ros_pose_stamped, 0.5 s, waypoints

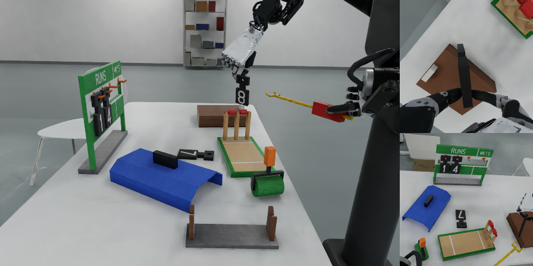R 400 -194 185, 5 -18 -98, 63 77 -11, 9, tips -1 111 195, -2 154 202, -11 117 143, -31 122 144, -48 130 145. L 166 46 153, 56 -63 -54, -82 -54 -22, 21, tips 26 107 197, 28 159 206, 31 119 145, 49 121 142, 66 128 140. Camera 427 808 370, 10 -93 -36, -99 -11 1
right_pose: {position: {x: 0.4003, y: -0.1943, z: 0.1854}, orientation: {x: 0.331, y: 0.939, z: -0.079, w: 0.054}}
right_gripper: {position: 0.0085}
right_thumb: {thumb_x: -0.0006, thumb_y: 0.1110, thumb_z: 0.1952}
right_index: {index_x: -0.0018, index_y: 0.1543, index_z: 0.2023}
right_middle: {middle_x: -0.0110, middle_y: 0.1171, middle_z: 0.1433}
right_ring: {ring_x: -0.0306, ring_y: 0.1220, ring_z: 0.1445}
right_little: {little_x: -0.0479, little_y: 0.1296, little_z: 0.1446}
left_pose: {position: {x: 0.1663, y: 0.0457, z: 0.1530}, orientation: {x: 0.745, y: -0.462, z: 0.461, w: 0.138}}
left_gripper: {position: 0.0207}
left_thumb: {thumb_x: 0.0264, thumb_y: 0.1066, thumb_z: 0.1969}
left_index: {index_x: 0.0281, index_y: 0.1587, index_z: 0.2057}
left_middle: {middle_x: 0.0312, middle_y: 0.1189, middle_z: 0.1455}
left_ring: {ring_x: 0.0495, ring_y: 0.1210, ring_z: 0.1420}
left_little: {little_x: 0.0662, little_y: 0.1282, little_z: 0.1398}

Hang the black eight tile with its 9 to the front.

right_pose: {position: {x: 0.4330, y: -0.2125, z: 0.1874}, orientation: {x: 0.557, y: 0.826, z: -0.080, w: 0.036}}
right_gripper: {position: 0.0000}
right_ring: {ring_x: -0.0305, ring_y: 0.1220, ring_z: 0.1443}
left_pose: {position: {x: 0.1663, y: 0.0460, z: 0.1527}, orientation: {x: 0.746, y: -0.462, z: 0.460, w: 0.138}}
left_gripper: {position: 0.0000}
left_little: {little_x: 0.0662, little_y: 0.1282, little_z: 0.1397}
